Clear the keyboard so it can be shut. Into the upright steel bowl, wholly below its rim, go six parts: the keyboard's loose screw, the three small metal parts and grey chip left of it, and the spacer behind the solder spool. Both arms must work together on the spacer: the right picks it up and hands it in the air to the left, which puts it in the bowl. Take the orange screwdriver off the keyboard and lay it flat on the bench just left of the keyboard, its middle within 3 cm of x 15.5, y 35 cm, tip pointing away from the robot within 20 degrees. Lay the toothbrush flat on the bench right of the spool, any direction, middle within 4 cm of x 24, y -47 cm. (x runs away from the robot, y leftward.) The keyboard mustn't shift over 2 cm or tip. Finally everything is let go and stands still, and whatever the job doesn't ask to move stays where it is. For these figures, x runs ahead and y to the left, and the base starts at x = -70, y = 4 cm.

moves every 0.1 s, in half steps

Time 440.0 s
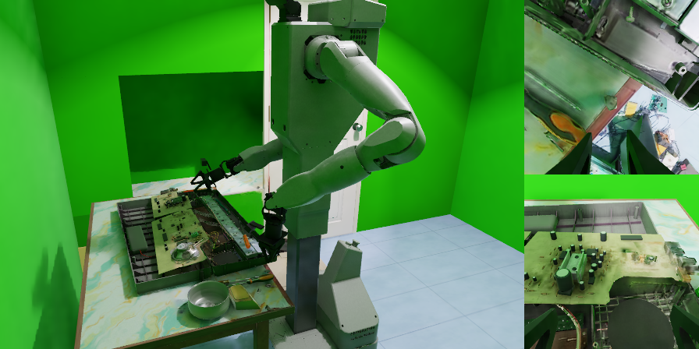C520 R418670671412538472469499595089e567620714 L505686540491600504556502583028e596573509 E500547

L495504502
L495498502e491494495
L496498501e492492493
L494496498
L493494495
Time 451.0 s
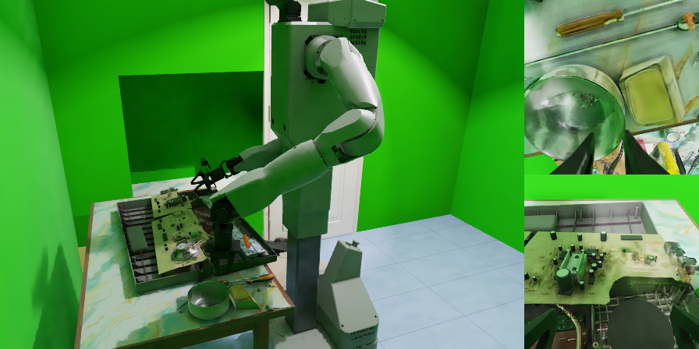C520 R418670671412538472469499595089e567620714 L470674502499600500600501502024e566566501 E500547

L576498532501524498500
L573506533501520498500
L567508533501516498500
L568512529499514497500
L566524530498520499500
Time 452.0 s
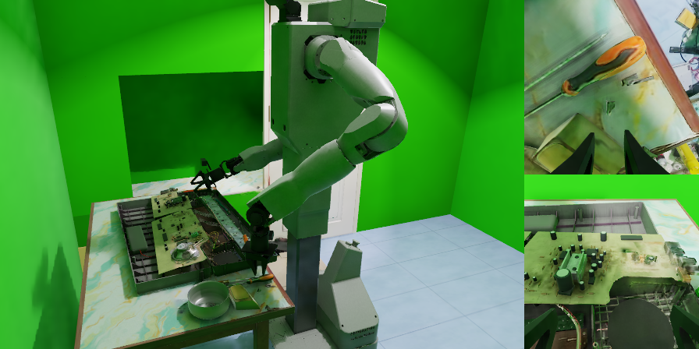C520 R418670671412538472469499595089e567620714 L496684514500600500596500472024e580562500 E500547

L498524499500508500500
L499522502500506500500
L498514512
L497510508
L499512502
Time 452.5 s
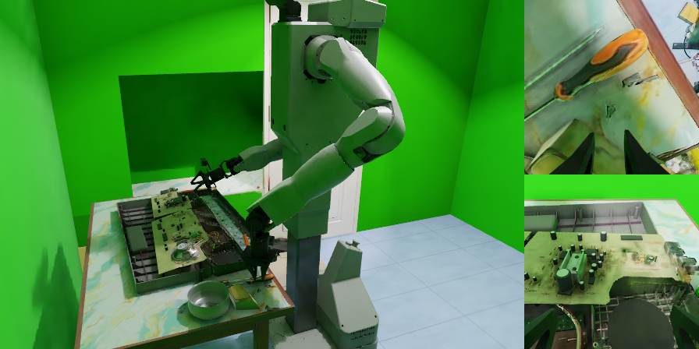C520 R418670671412538472469499595089e567620714 L496688514500600499595500469024e579564501 E500547

L499514502
L500514506
L498514506
L498510506
L499504504
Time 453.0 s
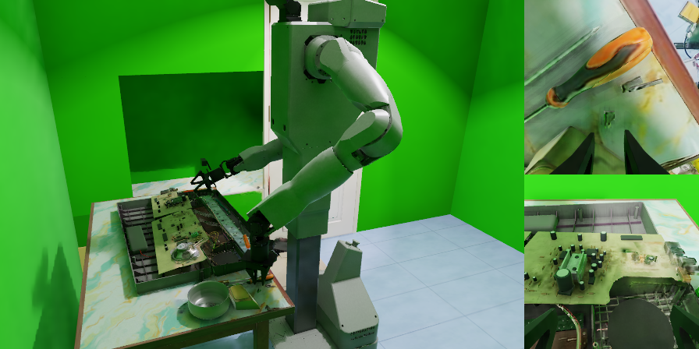C520 R418670671412538472469499595089e567620714 L496691514500600499595500469024e578566502 E500547

L499498504
L499498504
hold
L497498501
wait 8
L502502501
L501508503500498500500
L503514503
L504516506
L504516506500498500500
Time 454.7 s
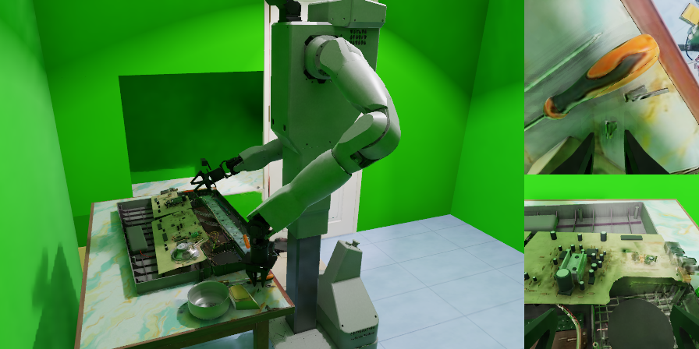C520 R418670671412538472469499595089e567620714 L496694515500600500595500469024e577568502 E500547

L503510503
L504504501
hold
hold
hold
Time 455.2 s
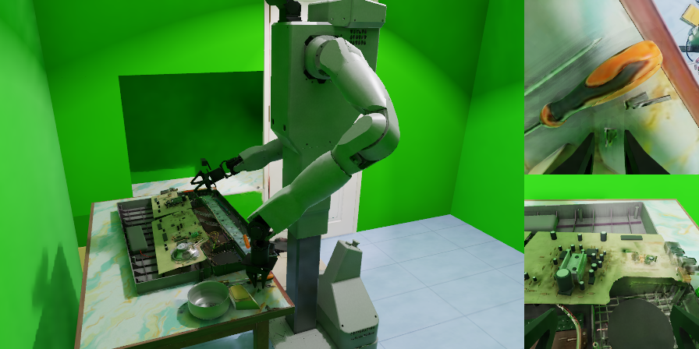C520 R418670671412538472469499595089e567620714 L496695515500600500595500470024e577569503 E500547

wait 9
L501502498
L501508498
L501512496498498499500
L499512502
L498506506
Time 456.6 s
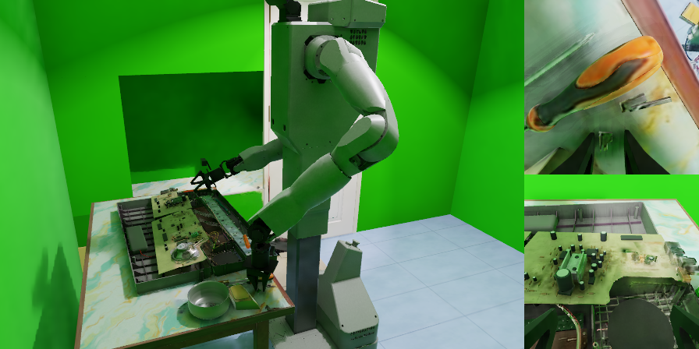C520 R418670671412538472469499595089e567620714 L497698514500600499596500471024e577570503 E500547

L497500503
hold
hold
L497496501
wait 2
L500498500500500500495
L499498502500500500495
L499498502500500500492
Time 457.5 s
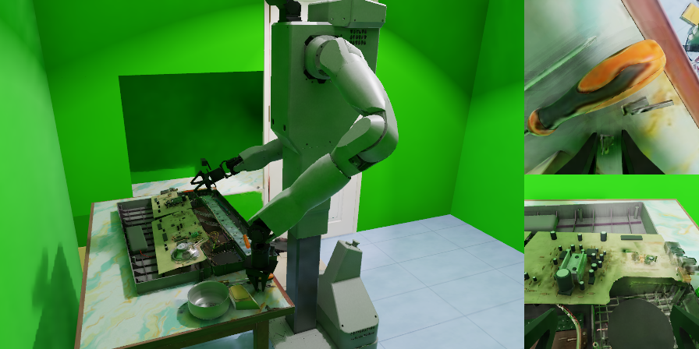C520 R418670671412538472469499595089e567620714 L496698514500600499596500471018e576570503 E500547

L499496502500500500492
L500496500500500500492
L500498500500500500495
L501498498500500500495
L500498500500500500495
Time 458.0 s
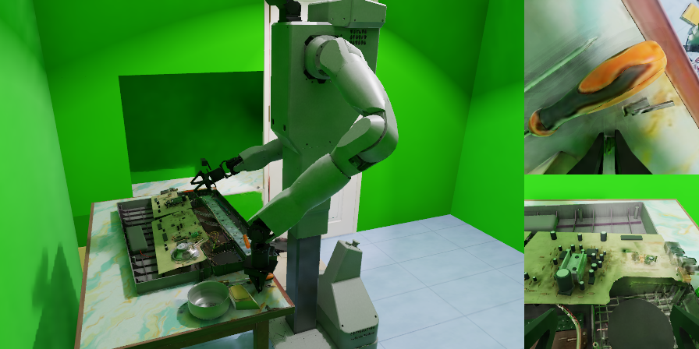C520 R418670671412538472469499595089e567620714 L496698514500600499596500471009e576570503 E500547

L500496500500500500495
L500496500500500500495
L500498500500500500506
hold
hold
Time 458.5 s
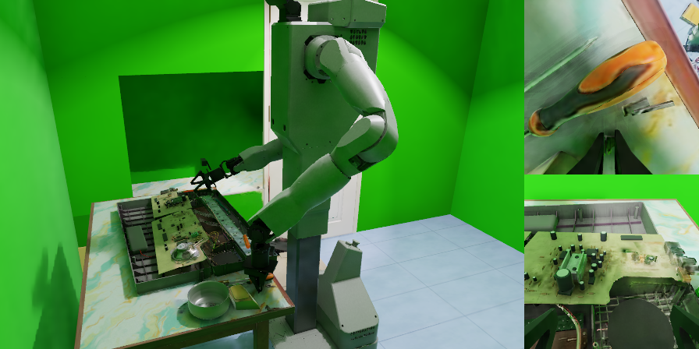C520 R418670671412538472469499595089e567620714 L496698514500600499596500471009e576570503 E500547

hold
L498478499500498500500
L498458499500494500500
L488432493502488501500
L475416474500482500500
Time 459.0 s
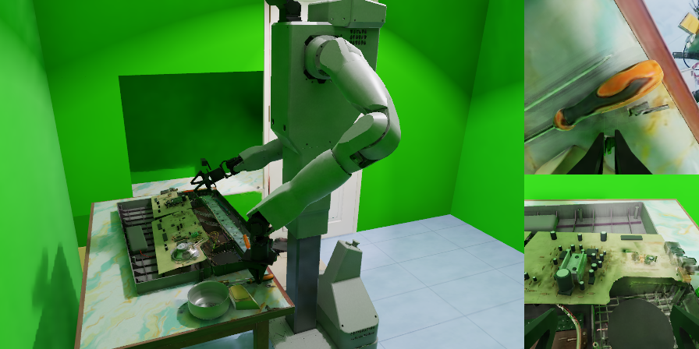C520 R418670671412538472469499595089e567620714 L495691517501600501597500475009e577568502 E500547

L446414455497480501500
L424420451497478501500
L420444458499482502500
L423466465499486502500
L429478472501490503500
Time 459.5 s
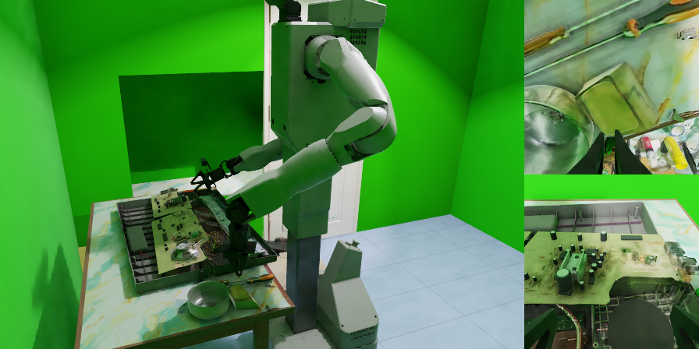C520 R418670671412538472469499595089e567620714 L479676505500600498600500491009e572565501 E500547

L431488475502488501500
L430492470500486500500e453534517
L426494471500486500500e450536520
L431516479501486503500
L447542483503484499500
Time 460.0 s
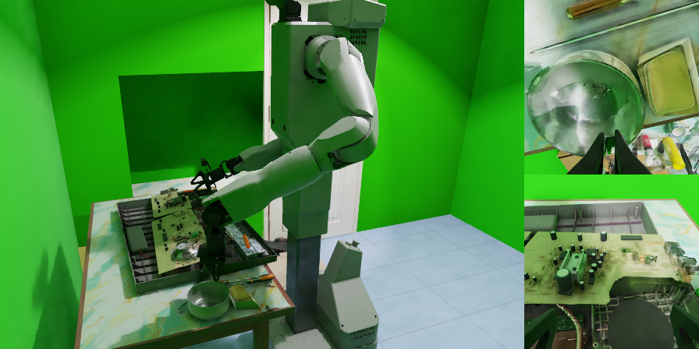C520 R418670671412538472469499595089e567620714 L463677496500600498600500504009e561573505 E500547

L453546483503482499500
L466526494502490501500
L478524501502494501500
L484528498501492503500
L490532492500490500500
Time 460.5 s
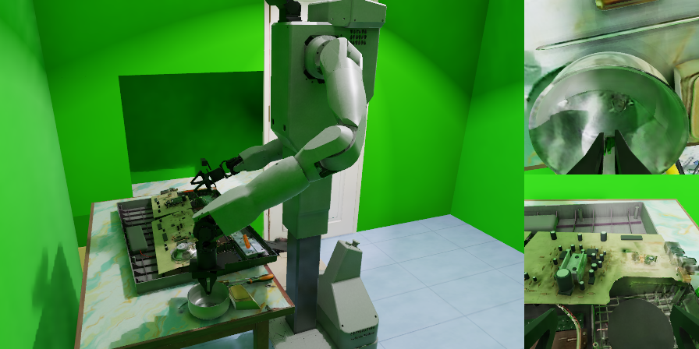C520 R418670671412538472469499595089e567620714 L458685495500600499599500511009e552579509 E500547

L493526495500492500500
L492522504
L493518506
L499516504502496501500
L500516500
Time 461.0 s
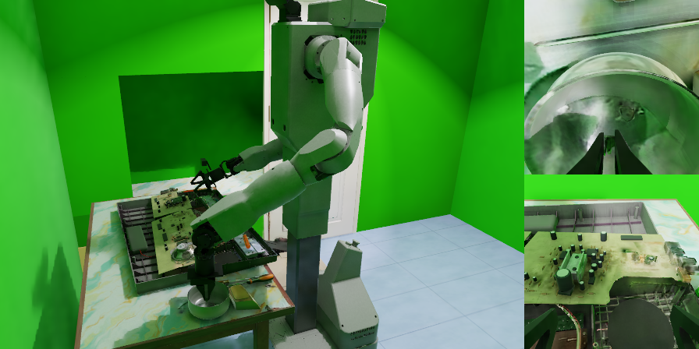C520 R418670671412538472469499595089e567620714 L456691494500600499599500516009e549583512 E500547

L504516501
L501514503501498498500
L499510504
L499504504
L499500504
